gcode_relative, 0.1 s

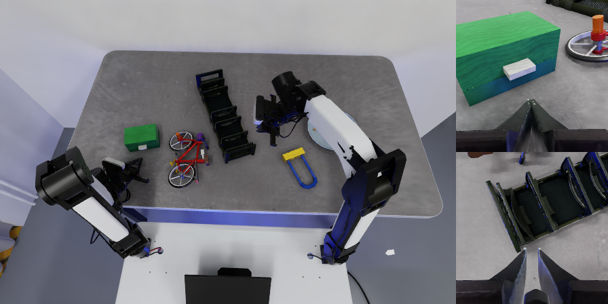R 358 -67 166, 13 46 -88, 99 -6 11, 8. L 300 361 24, 89 -29 -36, -31 -95 1, 0. Camera -87 15 852, 46 2 -89, 3 -100 -1

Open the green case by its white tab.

T1 G91 G1 X5.0 Y15.8 Z-19.4 A-0.8 B1.5 C5.8 S7.2
T2 G91 G1 X0.0 Y0.4 Z-0.2 A-0.1 B0.2 C0.0 S0.0
